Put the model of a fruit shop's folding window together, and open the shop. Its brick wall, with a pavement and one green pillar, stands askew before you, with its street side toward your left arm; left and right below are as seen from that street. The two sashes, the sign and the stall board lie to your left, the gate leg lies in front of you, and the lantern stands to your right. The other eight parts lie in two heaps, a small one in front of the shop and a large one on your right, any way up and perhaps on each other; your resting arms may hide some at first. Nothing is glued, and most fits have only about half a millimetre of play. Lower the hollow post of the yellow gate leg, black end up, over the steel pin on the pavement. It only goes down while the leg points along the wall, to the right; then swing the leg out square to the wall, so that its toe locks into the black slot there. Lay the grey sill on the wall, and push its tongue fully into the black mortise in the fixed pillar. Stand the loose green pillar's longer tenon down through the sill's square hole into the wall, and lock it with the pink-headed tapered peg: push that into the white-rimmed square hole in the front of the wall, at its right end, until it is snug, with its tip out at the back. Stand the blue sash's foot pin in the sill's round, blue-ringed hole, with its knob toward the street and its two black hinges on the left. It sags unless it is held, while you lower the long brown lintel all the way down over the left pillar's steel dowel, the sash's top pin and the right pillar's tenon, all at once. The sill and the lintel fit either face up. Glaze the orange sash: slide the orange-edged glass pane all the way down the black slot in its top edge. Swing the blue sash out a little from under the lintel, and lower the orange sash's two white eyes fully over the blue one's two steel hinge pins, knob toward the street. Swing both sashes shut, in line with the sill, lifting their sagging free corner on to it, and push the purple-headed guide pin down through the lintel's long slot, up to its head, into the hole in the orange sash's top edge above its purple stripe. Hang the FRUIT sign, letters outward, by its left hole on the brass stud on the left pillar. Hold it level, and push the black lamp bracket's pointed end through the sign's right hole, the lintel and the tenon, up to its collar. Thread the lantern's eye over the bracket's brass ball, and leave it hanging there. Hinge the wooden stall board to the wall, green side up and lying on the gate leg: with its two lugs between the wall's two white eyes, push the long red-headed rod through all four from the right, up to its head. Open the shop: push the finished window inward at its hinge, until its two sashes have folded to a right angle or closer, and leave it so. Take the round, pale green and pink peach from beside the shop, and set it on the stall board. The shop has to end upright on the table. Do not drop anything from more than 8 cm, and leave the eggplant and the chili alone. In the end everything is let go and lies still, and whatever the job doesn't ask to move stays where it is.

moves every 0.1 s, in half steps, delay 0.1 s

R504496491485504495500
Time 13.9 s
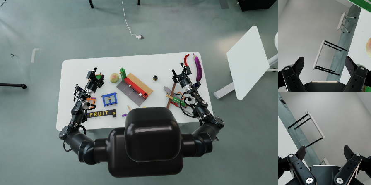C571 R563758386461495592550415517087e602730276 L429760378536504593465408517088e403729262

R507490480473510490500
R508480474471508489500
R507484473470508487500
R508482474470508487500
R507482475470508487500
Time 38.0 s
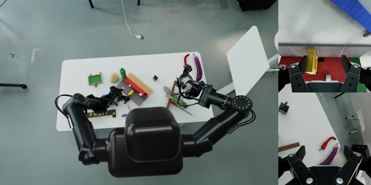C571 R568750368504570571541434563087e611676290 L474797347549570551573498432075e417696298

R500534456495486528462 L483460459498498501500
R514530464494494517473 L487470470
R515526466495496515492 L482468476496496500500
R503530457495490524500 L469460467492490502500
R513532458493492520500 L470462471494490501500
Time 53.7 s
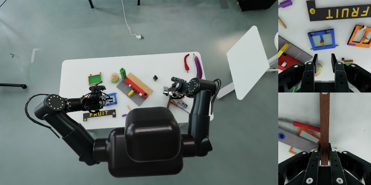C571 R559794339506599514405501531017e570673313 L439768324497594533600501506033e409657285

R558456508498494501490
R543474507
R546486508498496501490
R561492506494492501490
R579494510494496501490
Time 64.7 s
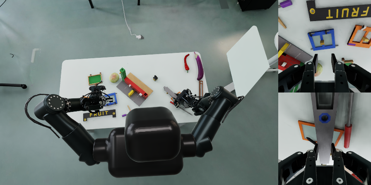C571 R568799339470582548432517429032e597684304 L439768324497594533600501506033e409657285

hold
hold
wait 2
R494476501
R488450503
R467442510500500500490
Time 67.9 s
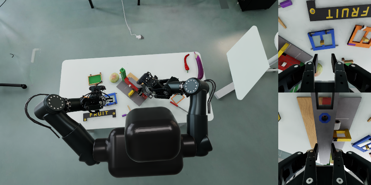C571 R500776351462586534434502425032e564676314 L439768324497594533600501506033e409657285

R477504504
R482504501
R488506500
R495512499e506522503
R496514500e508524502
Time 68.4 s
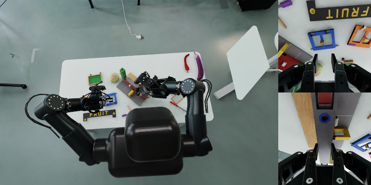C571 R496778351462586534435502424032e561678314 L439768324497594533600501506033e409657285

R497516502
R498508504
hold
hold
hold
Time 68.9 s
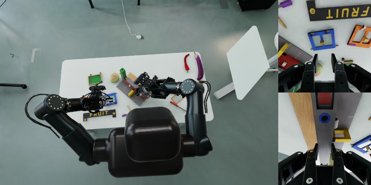C571 R495780352462586534435501424032e561682315 L439768324497594533600501506033e409657285

hold
R498508501498500501490
R498514504
R498512504
R498506504
R498502504
R498500504e507514500
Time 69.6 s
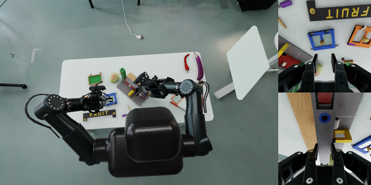C571 R494782352462586533435500424032e560684315 L439768324497594533600501506033e409657285

R496500505e507516500
R495500507
R493500508
R491500505
R491500505
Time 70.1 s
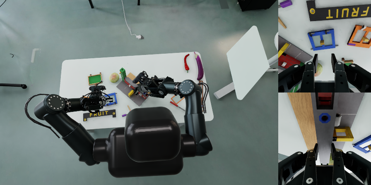C571 R493782354462586533435501424032e560686315 L439768324497594533600501506033e409657285

R492498507
R491498508
R489498509e500516500
R489498509e502520499
R488498507
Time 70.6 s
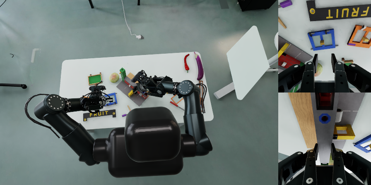C571 R491782356462586533435501424032e559687315 L439768324497594533600501506033e409657285

R493500504
R497498502
R497498502
R497498502
R497498502
R497496502
R497496502
R497498502
R497498502
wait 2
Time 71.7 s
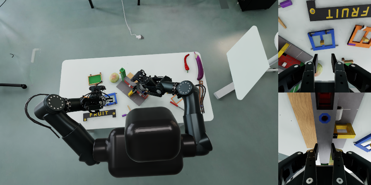C571 R490782356462586533435501424032e559689315 L439768324497594533600501506033e409657285

hold
R500498500500500500514
R500500500500500500514
R500500500500500500511
R507506496
R507506496
R505506497
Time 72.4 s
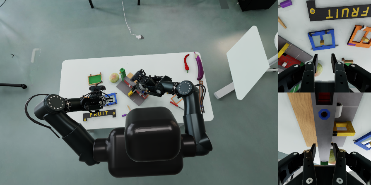C571 R489781357461586534435500424044e559689315 L439768324497594533600501506033e409657285

R503504498
hold
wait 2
R506474494497500499500
R512450489
R521442476488506503500
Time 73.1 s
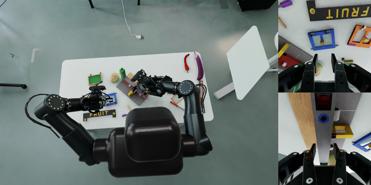C571 R491779355463587532435500424044e560687315 L439768324497594533600501506033e409657285

R532452456474510503500
R535470452469510506505
R531484454467512507505
R533492453468514512500
R530494452468514516500e559514491
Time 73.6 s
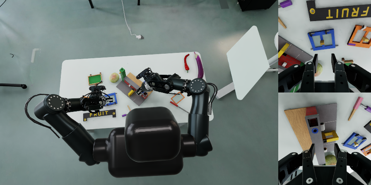C571 R498771343460591512429478433048e570680314 L439768324497594533600501506033e409657285

R521498472463548512500
R506500494458580508500
R500500500459586505500
R500500500458586503500
R500500500456584504500
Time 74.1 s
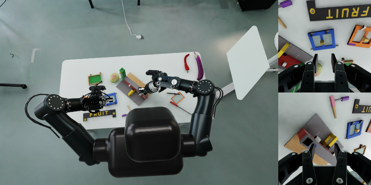C571 R502771338456590505410456494048e578683313 L439768324497594533600501506033e409657285

R500500500457586506500e500490500
R502500503458588503500e497486499
R505498504460584502500
R513498479464552509500
R527502454471524517500e545502486
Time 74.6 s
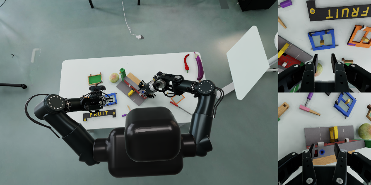C571 R502771337455589503438466571048e580683312 L439768324497594533600501506033e409657285

R534506450473518520500e551500480
R537510451473516520500
R537514448474518522500
R538518446475520521500
R539524443474522519500
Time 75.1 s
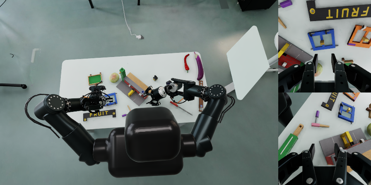C571 R509772323438578490457476587048e594687306 L439768324497594533600501506033e409657285

R537526444476524518500e547520466
R526518464485516511500e526508481
R526520464486514508500
R528524456485520513500
R529526458484518509500
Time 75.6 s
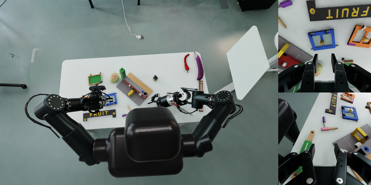C571 R516777312426566490474486596048e603691299 L439768324497594533600501506033e409657285

R527526459485516506500
R525526460487518505500
R527528459488518503500
R516526472491512501500
R508526482494508501500
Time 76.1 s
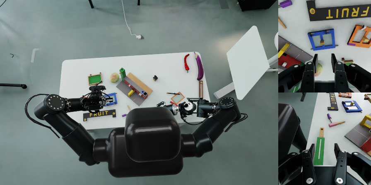C571 R522784302421562494490497599048e609696293 L439768324497594533600501506033e409657285

R502524487496506500500
R502522487496504500500
R501512495
R499512498
R496512500
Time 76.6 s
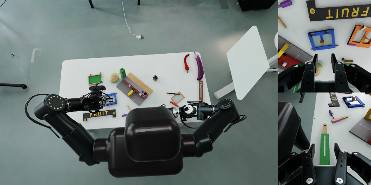C571 R523788299421561495494500600048e609700292 L439768324497594533600501506033e409657285

R495514499
R496514500
R496516500
R497510502
hold
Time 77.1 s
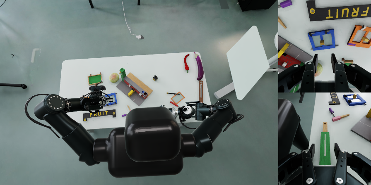C571 R522792298421561495494500600048e608703293 L439768324497594533600501506033e409657285

hold
hold
R494512501
R491522501
R490522499
R493518500500502500500
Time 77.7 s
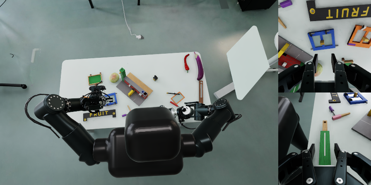C571 R521795298421561495494500600048e606705293 L439768324497594533600501506032e409657285

R493514500
R496508500
R496508500
R496512500
R495514499
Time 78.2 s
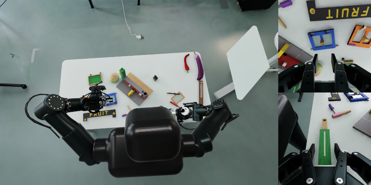C571 R520797298421561495495500600048e605708294 L439768324497594533600501506032e409657285

R496510500
R497504502500500500460
R498500501500500500460
R500500500500500500464
R500500500500500500473
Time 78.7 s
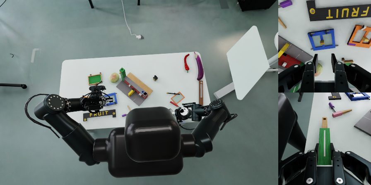C571 R519799298421561495494500600028e604709294 L439768324497594533600501506032e409657285

R500500500500500500473
R500500500500500500473
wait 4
R499474503502498499490
R499446503
R497426518506488494490
R493420532511480487490
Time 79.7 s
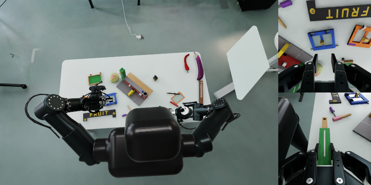C571 R519793298422562493492500600028e605704295 L439768324497594533600501506032e409657285

R486422547519476485490
R485432546521474484490
R485436546524476482490
R481438543526478481490
R480438542528480481490
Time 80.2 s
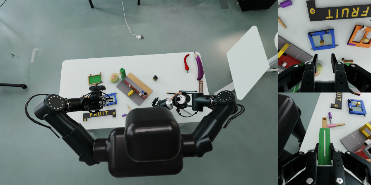C571 R517776308436576489471488595028e603687300 L439768324497594533600501506032e409657285

R483440542531482482490
R485444541532484484490
R484446540533484485490
R485450539534484487490
R486454540535486489490
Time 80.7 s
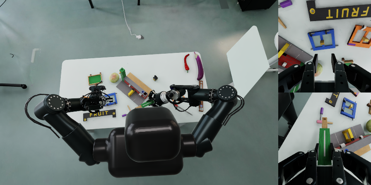C571 R513763318449586504454470583028e597675303 L439768324497594533600501506032e409657285

R487458542536486491490
R487462542536486491490
R489466545535486493490
R492472542534486494490
R496484525520492495490
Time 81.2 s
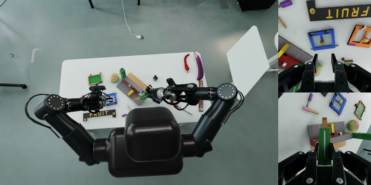C571 R511754330455585526442450564028e593667303 L439768324497594533600501506032e409657285

R495490519517492497490
R496490525519492496490
R498490524517492497490
R498492520515494498490
R500496512508496498490
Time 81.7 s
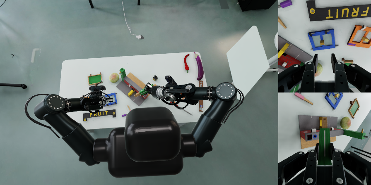C571 R510751336455582536436442551028e591665303 L439768324497594533600501506032e409657285

R499498503521464484490
R499498503538430469490
R501498502545422462490
R502498503545422462490
R500498500545420462490
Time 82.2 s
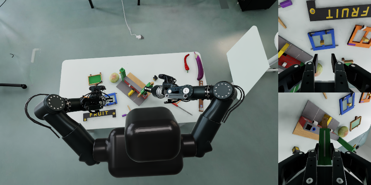C571 R510751337455581538414449505028e587660303 L439768324497594533600501506032e409657285

R499498503545422462490
R500500500544422463490
R500498500544420463490
R500504504526454478490
R500510507510488494490
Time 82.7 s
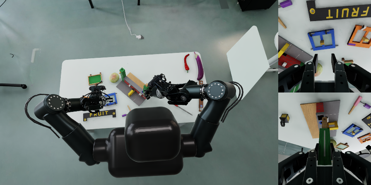C571 R510751337455581537432495427028e579652301 L439768324497594533600501506032e409657285

R501512509506498499490e501514509
R501514506506498499490
R499510505
R498506501
hold
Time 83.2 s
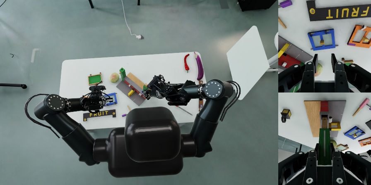C571 R510753339455580540434500425028e578654303 L439768324497594533600501506032e409657285

hold
hold
R499504503
R499508503
R500510500
R502510499
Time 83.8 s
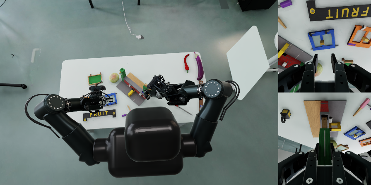C571 R510754339454580540434500425028e577655304 L439768324497594533600501506032e409657285

R502510499
R502510499
R500512500
R501512502
R502518499
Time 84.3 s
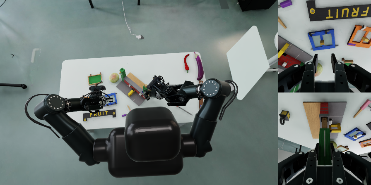C571 R510757339454580540434500425028e576657305 L439768324497594533600501506032e409657285

R502526499
R502532499
R502532499
R502520499
R502516499
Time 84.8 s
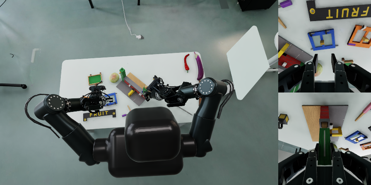C571 R510763339454579540434500425028e575661308 L439768324497594533600501506032e409657285

R500518500
R502520499
R502512499
R502510499
R500514500
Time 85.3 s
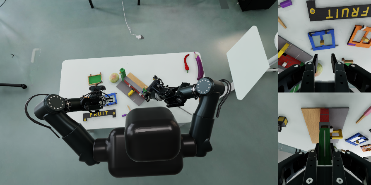C571 R510766339454579540434500425028e574663309 L439768324497594533600501506032e409657285

R500516500
R502516499
R502510499
hold
hold
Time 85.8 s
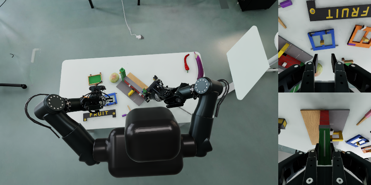C571 R510769339454579540434500425028e573665310 L439768324497594533600501506032e409657285

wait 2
R502502499500498500514
R502502499500498500514
R502502499499500498511
hold
R497496502
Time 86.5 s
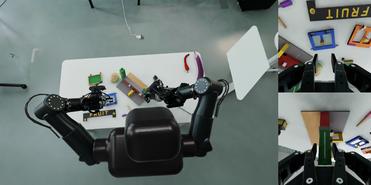C571 R510770339455580540435500424039e573665310 L439768324497594533600501506032e409657286

hold
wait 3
R515476489 L522502499493488495500
R526452478 L543504498483476491500
R522462485 L534502503490486494500
R534470492500506500500 L541508499491486496500e556488530
